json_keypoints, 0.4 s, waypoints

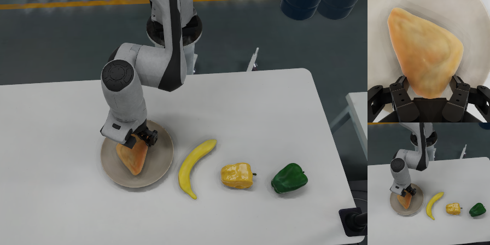R 530 -207 30, -1 1 -100, -60 -80 0, 64. Camera 930 -149 859, -46 10 -88, 19 98 1
{"arm": {"points": [530.9, -207.7, 149.6, 555.4, -173.6, 29.6, 504.6, -240.5, 29.6]}}

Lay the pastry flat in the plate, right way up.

{"arm": {"points": [533.0, -208.2, 148.2, 545.7, -189.3, 28.2, 518.4, -225.3, 28.2]}}
